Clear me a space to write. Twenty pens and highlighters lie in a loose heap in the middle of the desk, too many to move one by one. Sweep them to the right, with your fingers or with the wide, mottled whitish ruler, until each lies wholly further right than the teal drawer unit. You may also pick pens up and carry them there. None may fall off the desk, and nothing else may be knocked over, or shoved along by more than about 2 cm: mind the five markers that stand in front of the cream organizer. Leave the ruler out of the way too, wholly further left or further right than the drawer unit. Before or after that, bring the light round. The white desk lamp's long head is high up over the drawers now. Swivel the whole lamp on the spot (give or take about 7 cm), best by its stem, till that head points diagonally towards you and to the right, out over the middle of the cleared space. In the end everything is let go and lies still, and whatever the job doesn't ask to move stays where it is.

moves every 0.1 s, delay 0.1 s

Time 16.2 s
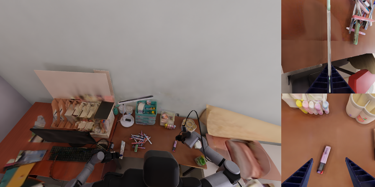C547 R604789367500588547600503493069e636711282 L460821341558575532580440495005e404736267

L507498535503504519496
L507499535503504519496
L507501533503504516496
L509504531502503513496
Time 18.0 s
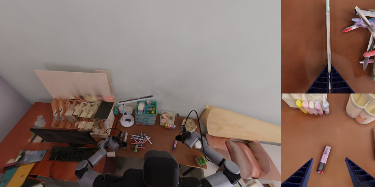C547 R604789367500588547600503493069e636711282 L463823364528590534596475486005e411738290

hold
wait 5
L513500499
L526500499
L536500497
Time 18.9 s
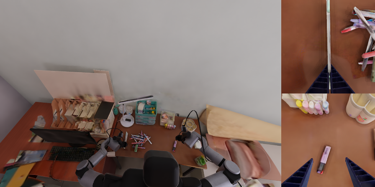C547 R604789367500588547600503493069e636711282 L468823364528590534596475487005e413740291

L536500497
L539500497
L540500497
L541500497
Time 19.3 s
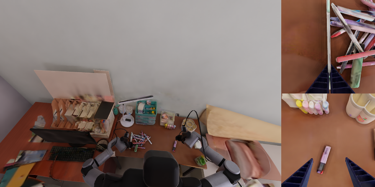C547 R604789367500588547600503493069e636711282 L483823363527590534596476487005e420746294

L540500497
L540500497
L539500498
L540500498
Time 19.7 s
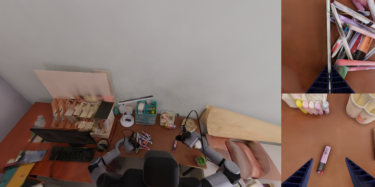C547 R604789367500588547600503493069e636711282 L499823362528590534596475487005e431751299

L539500498
L539500497
L538500498
L539500498500499500496
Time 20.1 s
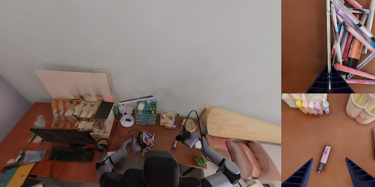C547 R604789367500588547600503493069e636711282 L516823361528590534596475487005e443755302

L538500498
L539500498
L537501498
L538500498
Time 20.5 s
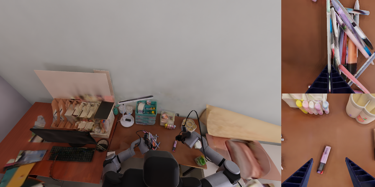C547 R604789367500588547600503493069e636711282 L532824359528590534596475488005e457756305

L538500498
L537500498
L537500499e531488512
L529500500501499500496e523486513
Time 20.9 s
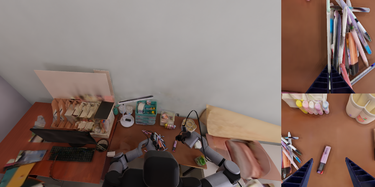C547 R604789367500588547600503493069e636711282 L548824358528590533596475488005e469755307

L519500500
L509500500
L503500500
hold
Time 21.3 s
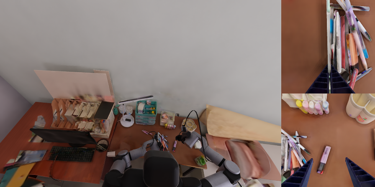C547 R604789367500588547600503493069e636711282 L552824358527590534596476488005e474752310

hold
hold
R489505492498502500467 L488486504
R478511485497503500467 L475473506
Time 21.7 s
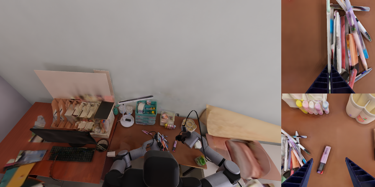C547 R603790366502589546600503491057e636713283 L551822358527590534596476488005e471751311

R467516480496502501479 L461478515500502500496
R468516479495503500500 L454488521500504500496e457489511
R467516478495504500500 L447496528500503500496e457488508
R467515479496503501500 L450497529500504500496
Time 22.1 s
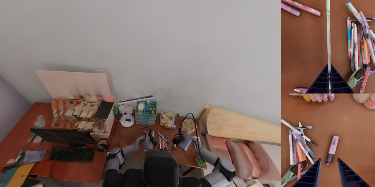C547 R591796358504591541599502485036e633719287 L532816366528590533596476483005e457748314

R467516478495503501500 L450499528500503499496
R468515479495504500500 L448501529500503500496
R467515479496503500500 L447501528500503500496
R468515479496503500500 L447500529500502500496
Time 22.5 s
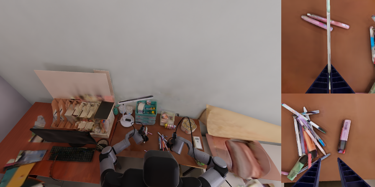C547 R578802350506594535598502478036e626726292 L512815378531590531594476477005e444744315

R468516478495503500500 L451501526500502500496
R468515479495503500500 L457500524500502500496
R469515479495504501500 L470499518
R471515480496504500500 L480498513
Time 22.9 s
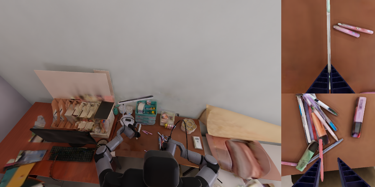C547 R566808341507596528596501472036e619734296 L495816387531590530593476474005e437740315

R478512485497502500500 L493499505
R484508489497501500500 L497499503
R494504496e495498506 L501499501
R497501499e499495505
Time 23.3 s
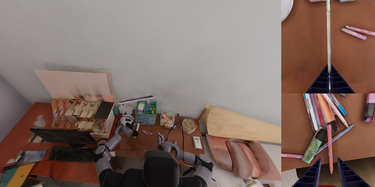C547 R559812336508597524595500469036e613738298 L493816388531590530594476474005e437739315

hold
hold
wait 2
R504513500500499500493 L502505501
R507526500500498500493 L503510500
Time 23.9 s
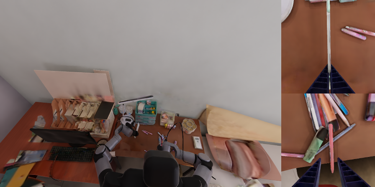C547 R559813337507597525596500470033e613738298 L493816388532590530593476474005e437739316

R507527497 L502514499
R504521498 L501516499
R500517499 L500516498
R499517498 L500515497
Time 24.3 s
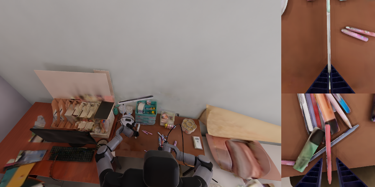C547 R561823337508597524596499471030e613740296 L495821389532590530593475474005e440741316

R499510499500499500470 L499510497
R499504499500499500470 L498506498
R499501500500500500484 L498503499
R499501499500500500491 L499502498
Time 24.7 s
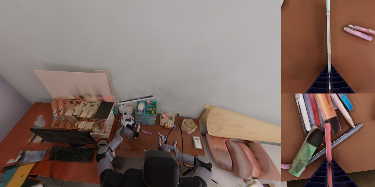C547 R561825337508597525596499472009e613741295 L495823389532590530593476474005e441742315

R499500499500500500491 L500501498
R499500499500500500491 L499502499
L498502499
hold
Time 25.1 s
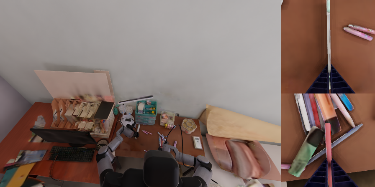C547 R561825337508597525596499471009e613741295 L495823389532590530593476474005e441742315

hold
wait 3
R506483503 L513500498
R512467505 L526500497
R531471519499500501491 L537500495
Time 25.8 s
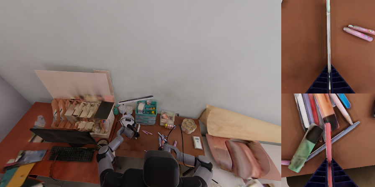C547 R563819336508597523596499471009e616738295 L500823388532590530594476475005e444742316

R545485523496500502491 L537500496
R557495527496503501491 L538500496
R555498527497503501491 L538500496
R557499527496503501491 L538500496
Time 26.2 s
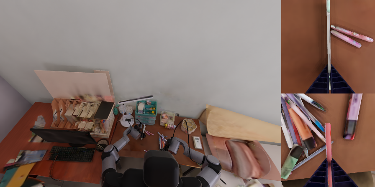C547 R582816345505598517596500472009e624729294 L515824386532590530593475474005e453743318

R557499526496502501491 L538500495
R552501525497503501491 L538500494499499499496
R546504522497503501491 L538500493499498498496
R532511516 L537500493500497498496
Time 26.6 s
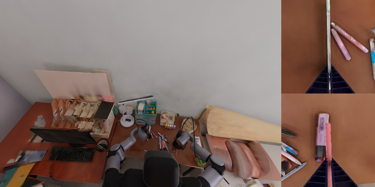C547 R603818353503599510596500471009e626726293 L531824383533590530594474476005e464743319

R520516511 L538500492500496498496
R511519505 L538500492499496497496
R510520502 L537500491499497497496
R506512501499501499514 L528500494500497498496
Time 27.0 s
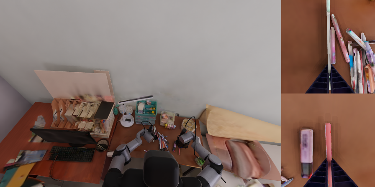C547 R608825356503599510595500470009e624728295 L546824380535589531594470482005e474743318

R503503500499501499514 L521499496
R500500500500500500511 L500500500
R500500500500500500500 L500500500
hold
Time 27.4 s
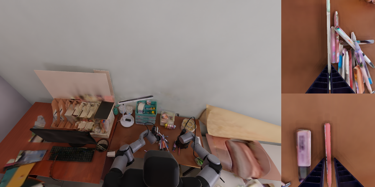C547 R608825355503600510595500470021e623729295 L550824379535588532594469483005e479743317

R502500501 L504500499
hold
hold
R502486501500500500512 L488486496
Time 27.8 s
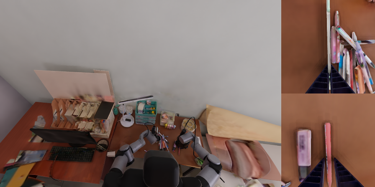C547 R608825355503600509595500470021e624728295 L551824379535588532594469483005e476744317

R502471501500500500512 L476473492
R501462506505498500533 L468478477500493501496
R500462508508495499527 L468487462500486501496
R501465508511492499515 L467496452500485501496
